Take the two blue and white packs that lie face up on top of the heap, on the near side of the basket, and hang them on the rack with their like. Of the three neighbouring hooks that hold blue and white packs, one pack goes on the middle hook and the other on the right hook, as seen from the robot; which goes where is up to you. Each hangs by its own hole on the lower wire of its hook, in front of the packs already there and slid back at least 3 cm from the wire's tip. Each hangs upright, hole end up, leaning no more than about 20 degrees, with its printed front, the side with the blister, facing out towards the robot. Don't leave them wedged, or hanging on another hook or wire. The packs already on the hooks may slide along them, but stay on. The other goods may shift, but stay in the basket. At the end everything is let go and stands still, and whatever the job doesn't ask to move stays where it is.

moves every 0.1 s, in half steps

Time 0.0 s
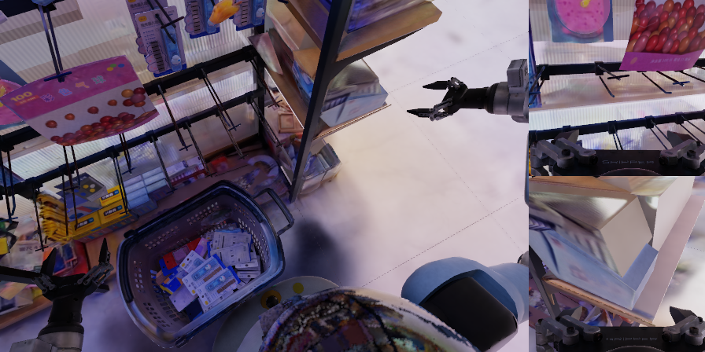C566 R600669384434559547560503580104e640655265 L397665286483523596598501518104e454675141

R488506492500498500500
R478512484501494498500
R460522470501490496494e513486475
R448528461499488496494e517478468
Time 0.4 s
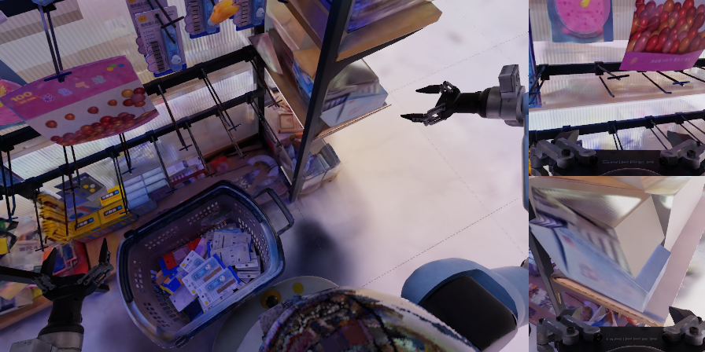C566 R595671381433559545557502582101e641655262 L397665286483523596598501518104e454675141

R452528461497488495495
R449524462500486494494
R446528461501486496495
R441532457501486496500e513478475
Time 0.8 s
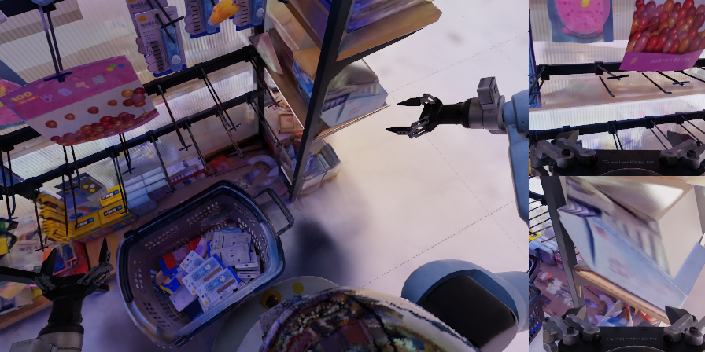C566 R584676373431561539549501587095e642654258 L397665286483523596598501518104e454675141

R458522467501490496500e518468479
R459524465500488494495
R451524463501486496495
R441528457499484496500
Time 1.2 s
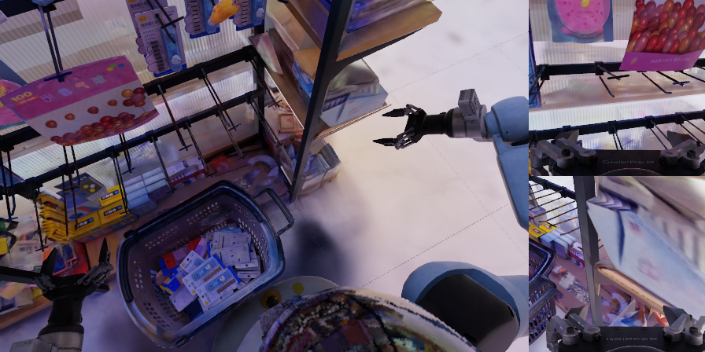C566 R575681367429563533541499591090e644650255 L397665286483523596598501518104e454675141

R460522468499490496500e507482492
R458520469501490496495e509480492
R449526462501486496495
R439530454499484496500
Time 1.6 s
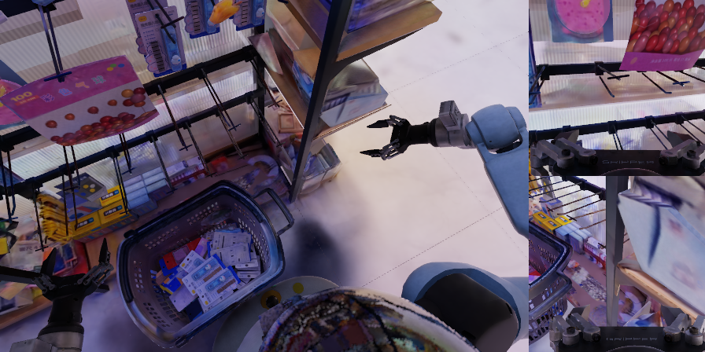C566 R566686360429564528534497594086e645648254 L397665286483523596598501518104e454675141

R458520467499490496500
R458520467501488496495
R451524463501486496495
R441530455499484496500e508480509
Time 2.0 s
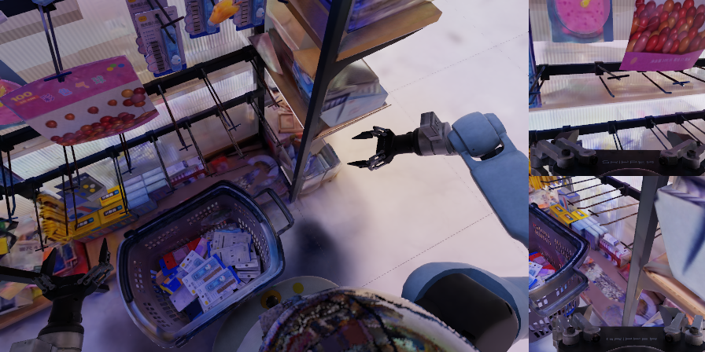C566 R557690353428566522526496596081e645647254 L397665286483523596598501518104e454675141

R458520469499488496500e508480509
R456522466499488496495
R449524462501488496495
R439526454501484496500
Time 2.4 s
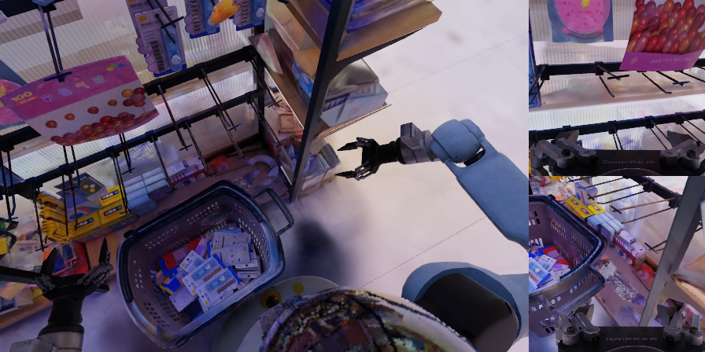C566 R548695346429568516518495598077e646645256 L397665286483523596598501518104e454675141

R458518469501488496500
R458518469501488496495
R451522464501486496495
R441526455501484496500e504470537
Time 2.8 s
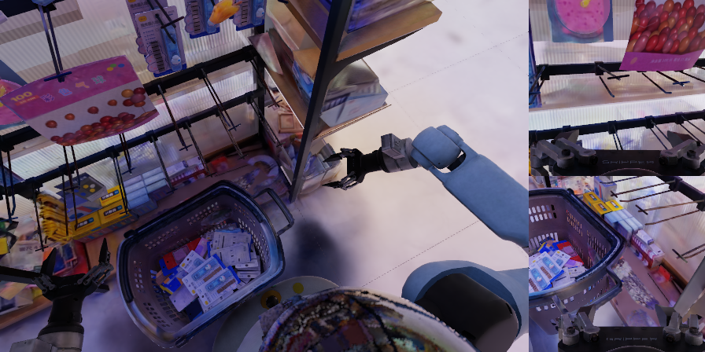C566 R539700340429570511509494599072e646642261 L397665286483523596598501518104e454675141

R458518469501488496500e504472531
R457520465499488496495
R449524462501488496495
R442526453501484496500
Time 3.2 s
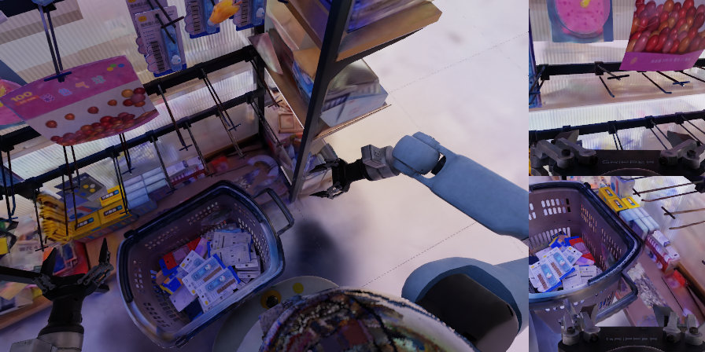C566 R529704333431572506501493600068e646637269 L397665286483523596598501518104e454675141

R459518465499488497500
R460516470499488497495
R451522464501486496500
R443526456501484496500
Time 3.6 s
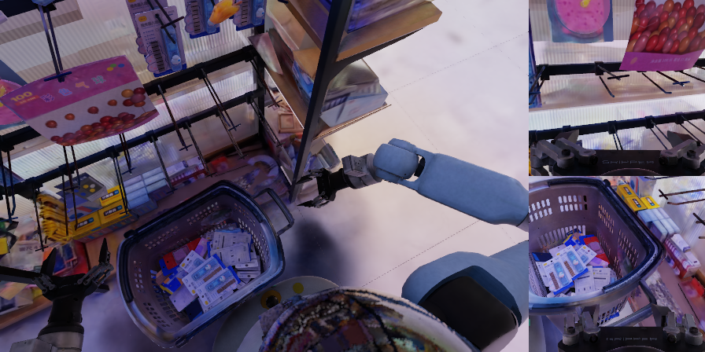C566 R520709326432574500492493599064e644632279 L397665286483523596598501518104e454675141

R460516468501488498500e484502541
R459514471501490496495e481548519
R450520466502488494495
R433520454500484500500
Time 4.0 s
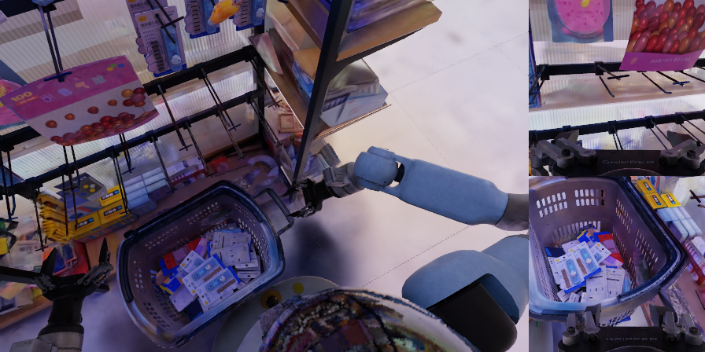C566 R511714319435576494483493598059e640642284 L397665286483523596598501518104e454675141

R453512471500490500500
R456516473501490498495
R450522466501488496495
R441524457499486497500
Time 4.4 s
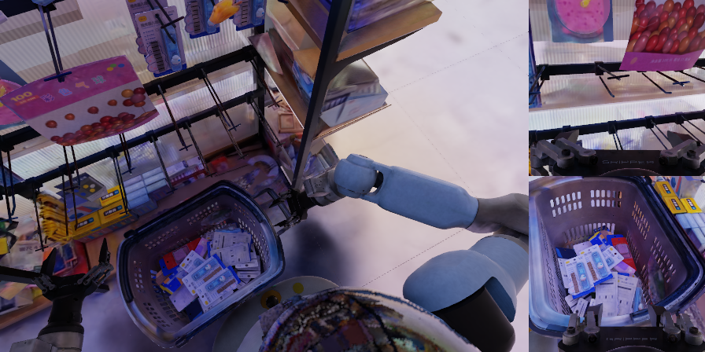C566 R502718312438578489475493597055e632654287 L397665286483523596598501518104e454675141

R458516473501490498500
R460520474501490498500
R454530468501488496500
R444534458499488497500
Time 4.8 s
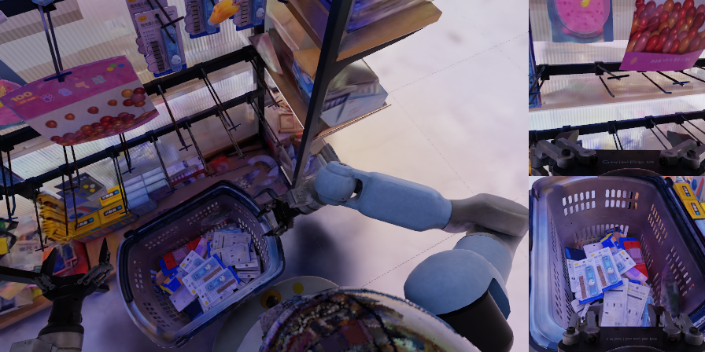C566 R493723306440579485467493594054e624663291 L397665286483523596598501518104e454675141

R463522473499492497500e465524522
R466526476501492498493e466522520
R458536473501490496493
R450544460499488496495
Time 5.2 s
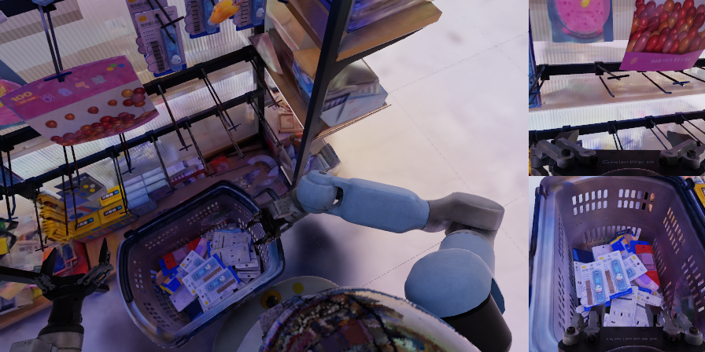C566 R485730300443580481461494592049e616670294 L397665286483523596598501518104e454675141

R466530476501492498500
R470534477501494498500
R465546473501492496500
R458552463499490497500
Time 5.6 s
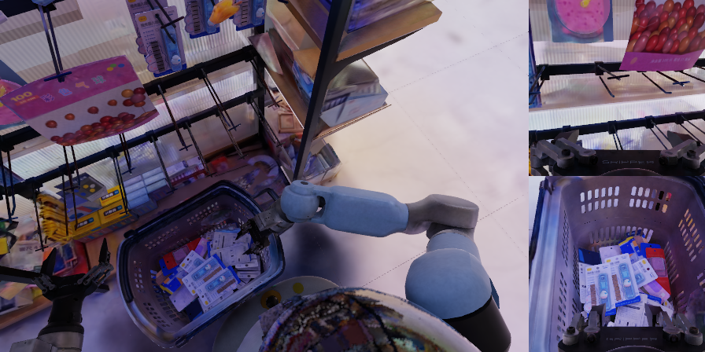C566 R477737294446581478455494589048e607675296 L397665286483523596598501518104e454675141

R472538478499494497500
R475540481501494498500
R469550479501494498500
R465560467499492497500
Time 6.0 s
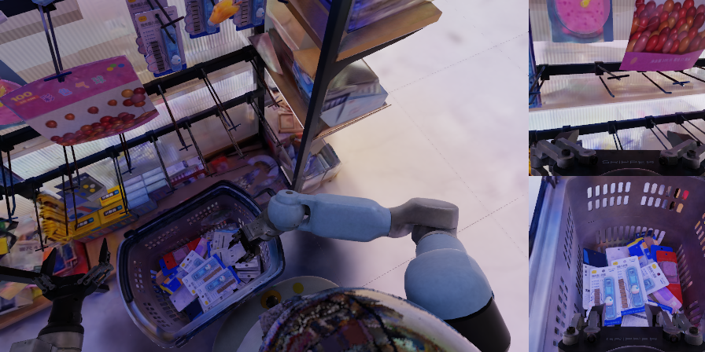C566 R471746289448582475451495587048e600680295 L397665286483523596598501518104e454675141

R477544480e467528485
R479546482501496498500e469528479
R476556477501496498500
R474566470499494496500
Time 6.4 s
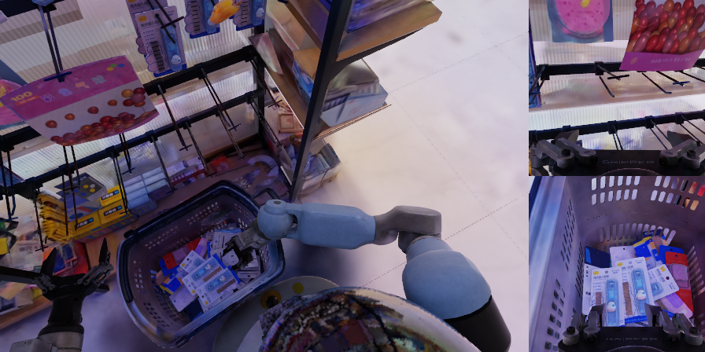C566 R466756284450582474447495585048e593686293 L397665286483523596598501518104e454675141

R485550480
R484546484
R484548486501498498500
R484550478
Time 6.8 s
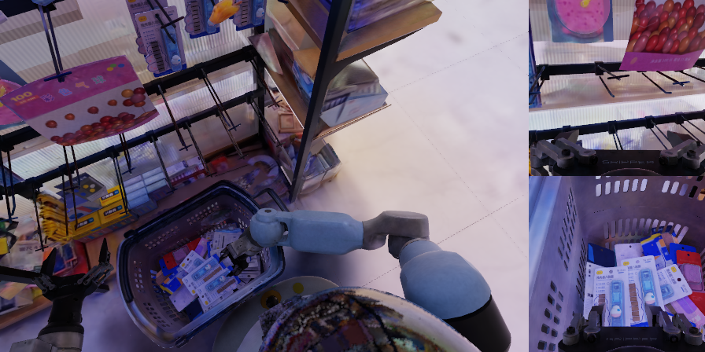C566 R462765281451583473446495584048e587689291 L397665286483523596598501518104e454675141

R488540485501496498500e479520476
R491532489e483518475
R494518492
R497516497
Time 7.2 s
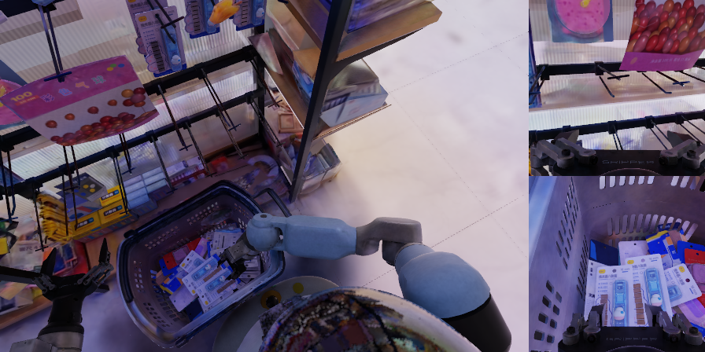C566 R461771279452583472444496583048e584691288 L397665286483523596598501518104e454675141

R493516496
R492516491
R494516492500498500500
R496516492
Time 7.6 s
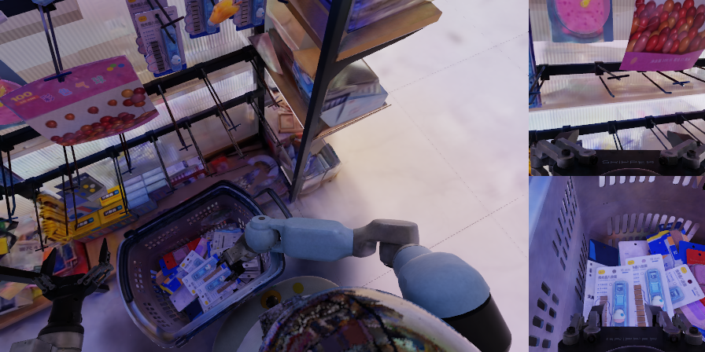C566 R460773278452583472444495583048e583692286 L397665286483523596598501518104e454675141

R496516494
R496512494e491510484
R497508495e492508485
R499502497
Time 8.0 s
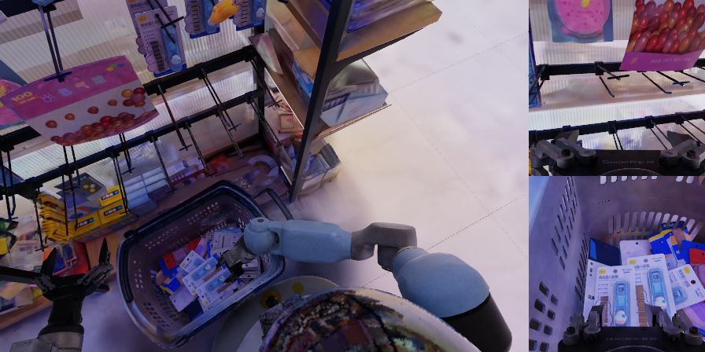C566 R459775277452583472444495583048e581693285 L397665286483523596598501518104e454675141

hold
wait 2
R492518493500500500495
R485538487502500501495
R480556478502502501495
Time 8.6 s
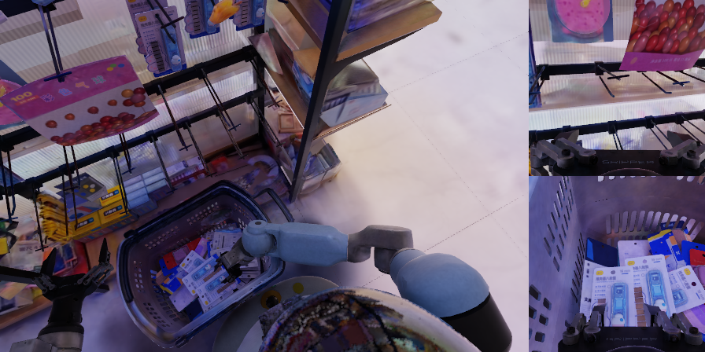C566 R456780276451583473444494583044e579695283 L397665286483523596598501518104e454675141

R479566476502502501500
R485550480
R488546485
R482546490502502501500
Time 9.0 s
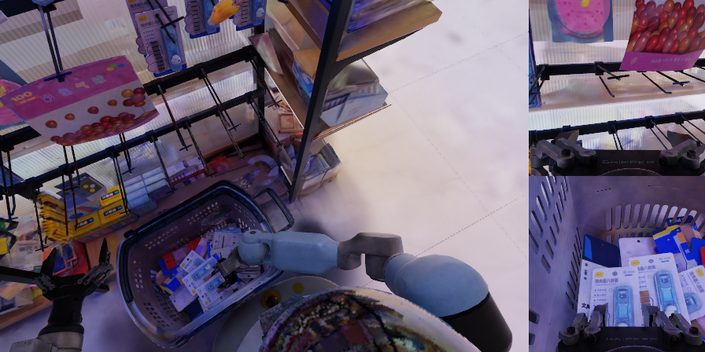C566 R452789273450583475445492583042e573697279 L397665286483523596598501518104e454675141

R481544487
R487540487
R488532492
R490526492
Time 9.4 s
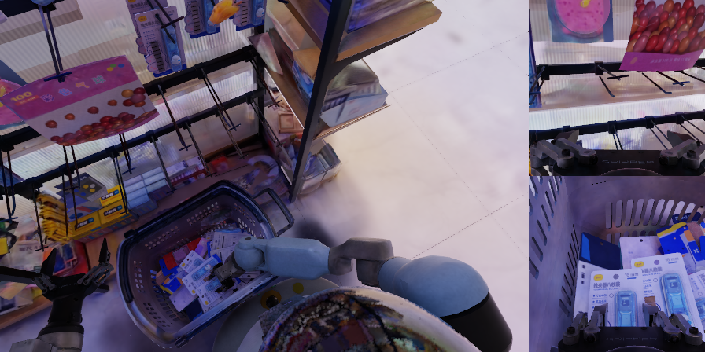C566 R449796270450583475445492583042e568698277 L397665286483523596598501518104e454675141

R494514498501500498467
R497504501501500498467e494496511
R501500504502500501477
R503502505502500501487
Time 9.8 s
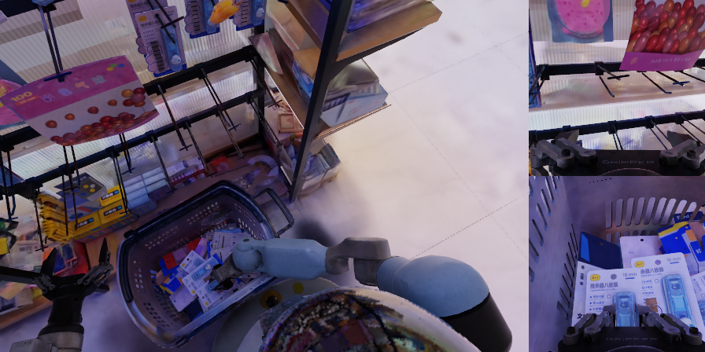C566 R448797270450583475445492583024e567698277 L397665286483523596598501518104e454675141

R503502503500500500487
R499500502500500500487
R503486505
R504474506
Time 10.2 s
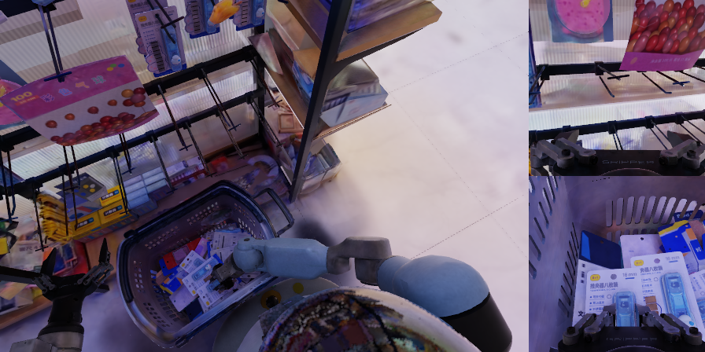C566 R449796270451584475445493583024e568698278 L397665286483523596598501518104e454675141

R507452511
R506434513
R507416517
R507406517
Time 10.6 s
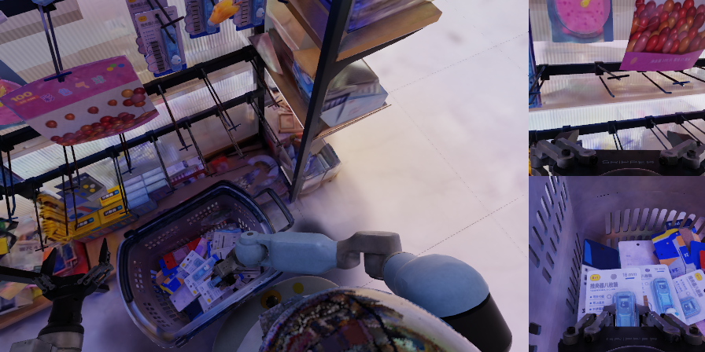C566 R452784272452584475445493584024e574696281 L397665286483523596598501518104e454675141

R505414516
R504424514
R502456507
R499482504
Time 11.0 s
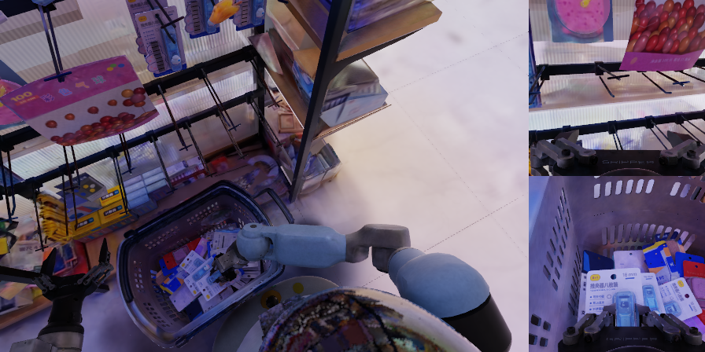C566 R453773274451583475445492583024e579694284 L397665286483523596598501518104e454675141

hold
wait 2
R506478508502502507490
R513456519503502516490
R522426528506504527490
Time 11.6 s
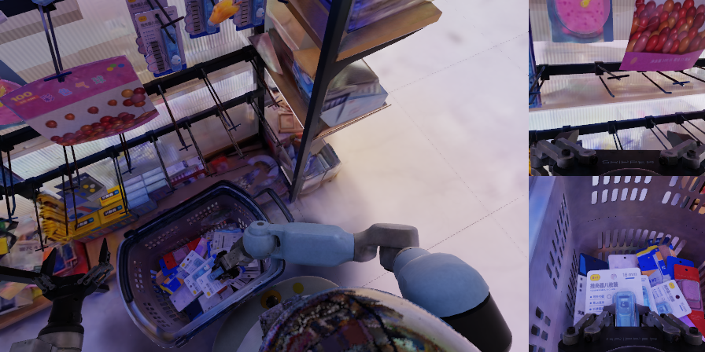C566 R455767277444580478447486584024e585693284 L397665286483523596598501518104e454675141

R527406534508508532490
R532396536508508534490e601476464
R530392537507508536490e596472460
R534394543505510535490
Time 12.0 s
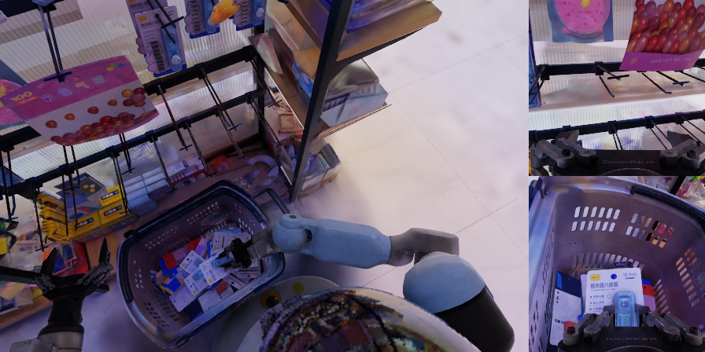C566 R461747286425565485458470586024e604687278 L397665286483523596598501518104e454675141

R536398544504512533490
R539400547502512530490
R541402548501512530490
R544404553499516529490
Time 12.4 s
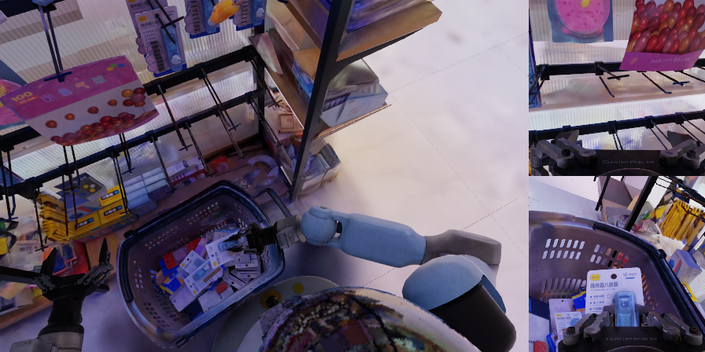C566 R469726296412546493473462589024e620678274 L397665286483523596598501518104e454675141

R546408551497516528490e558456465
R548412552494516525490e554458465
R550412557492518525490
R552412560492518525490
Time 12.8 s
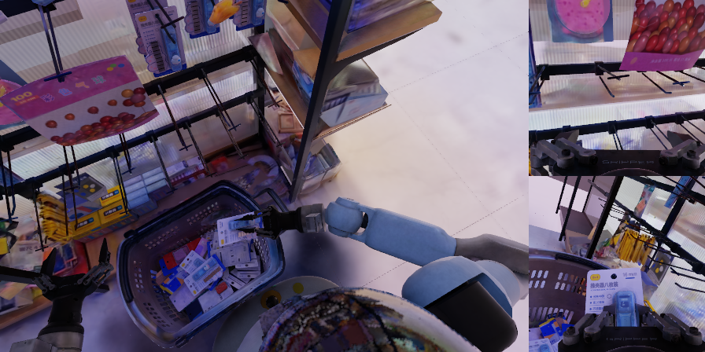C566 R479708307404528503492463593024e630668269 L397665286483523596598501518104e454675141

R550416557490518524490
R550416557490520524490
R551416555492518525490
R551414555492518525490
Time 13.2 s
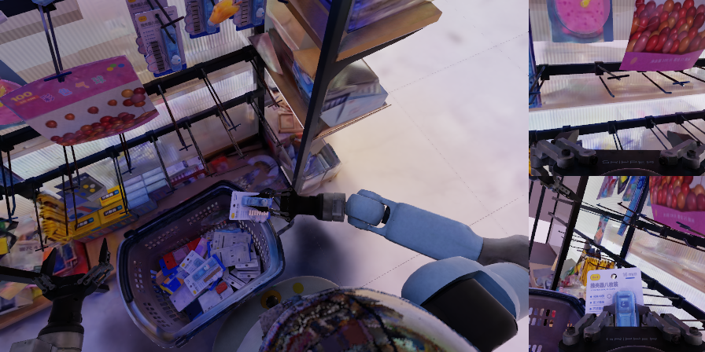C566 R489690319402511514511471595024e638659265 L397665286483523596598501518104e454675141

R552416560490518522490e523472468
R549414556490518522490e517480463
R547410556492520525490
R539406553493522527490
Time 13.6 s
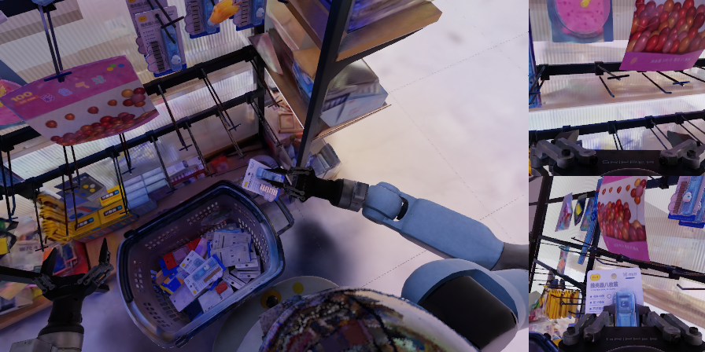C566 R498672330404495528528481594024e641655259 L397665286483523596598501518104e454675141

R535402552494522525490
R526398549494524525490
R518394546496526526490e484536465
R508390540497526527490e470554469
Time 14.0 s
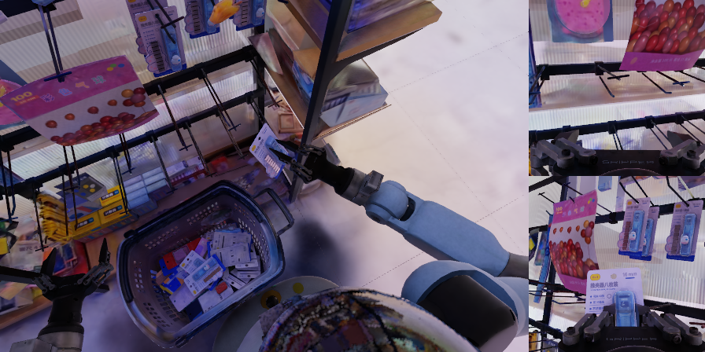C566 R503652341413481545547492588024e639659254 L397665286483523596598501518104e454675141

R500384538499528527490
R489380532499528527490
R480380527500528525490
R473378523502528524490
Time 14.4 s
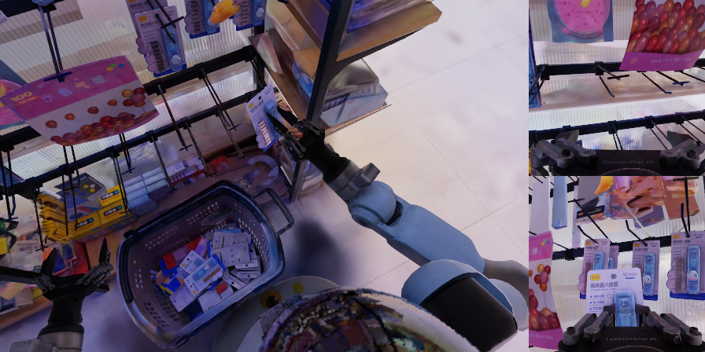C566 R501631349429468563566502575024e628674256 L397665286483523596598501518104e454675141

R468378519504528525490
R463382515504528525490e351608560
R461384516502528524490e326598566
R459404528502520520490
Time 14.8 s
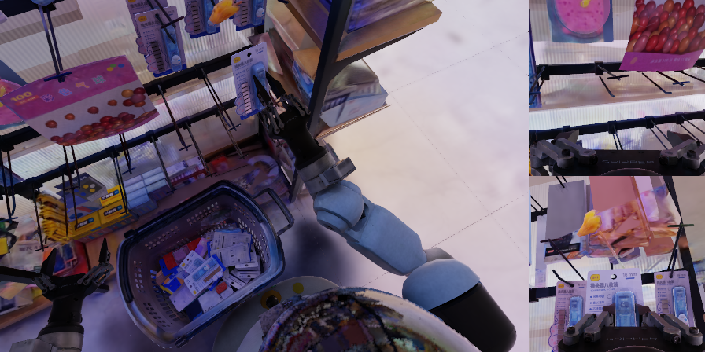C566 R494609354449458575579512560024e601692267 L397665286483523596598501518104e454675141

R456424538504512514490
R471464537501506504490
R482484521
R492494516
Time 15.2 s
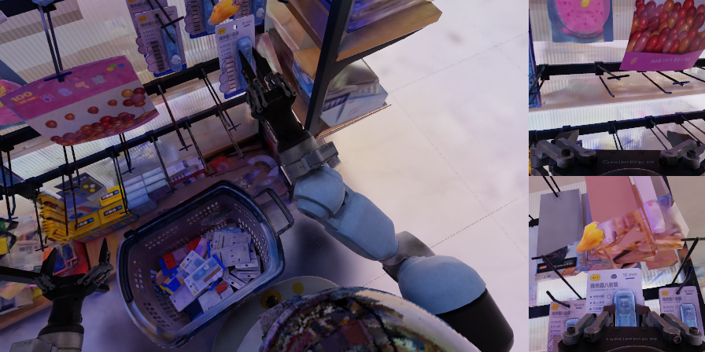C566 R489602359454456577581515557024e587695277 L397665286483523596598501518104e454675141

R493494515
R493496515
R493496515
R495498509
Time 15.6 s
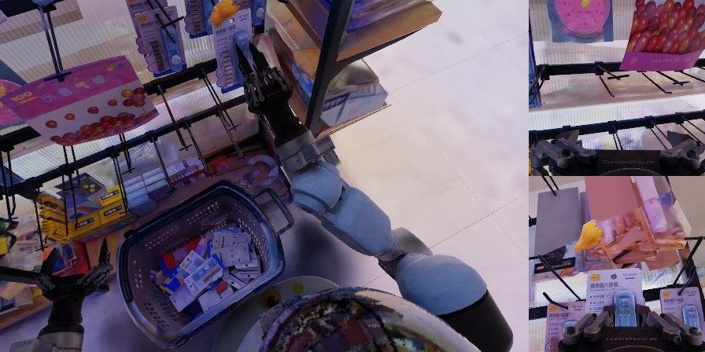C566 R487601361454456577581515557024e584695279 L397665286483523596598501518104e454675141

R498500506
hold
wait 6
R494496511500502500490
R487492521
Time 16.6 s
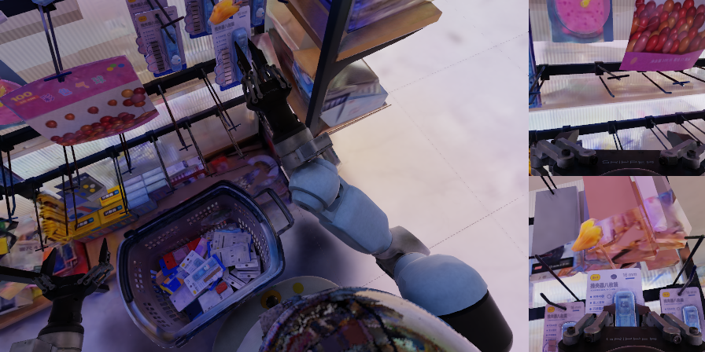C566 R486600363454456577581515557024e583695280 L397665286483523596598501518104e454675141

R489496515
R489502513
R487504513501502498490
R490504509
